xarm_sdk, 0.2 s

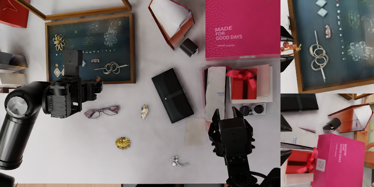R 245 -257 176, 64 11 -76, 17 -99 0, 33. L 323 161 85, 20 -2 -98, -9 -100 1, 25. Camera 309 -216 876, -2 27 -96, 1 -96 -27
right.set_servo_cartesian([244.5, -256.7, 175.8, -179.8, -40.2, 9.7])
right.set_gripper_position(264)
left.set_servo_cartesian([323.4, 161.0, 84.8, 179.6, -11.9, -5.0])
left.set_gripper_position(197)

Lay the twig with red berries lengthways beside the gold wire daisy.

right.set_servo_cartesian([244.5, -256.9, 175.6, -179.8, -40.1, 9.7])
right.set_gripper_position(257)
left.set_servo_cartesian([376.7, 206.0, 86.8, 179.6, -11.8, -2.5])
left.set_gripper_position(115)
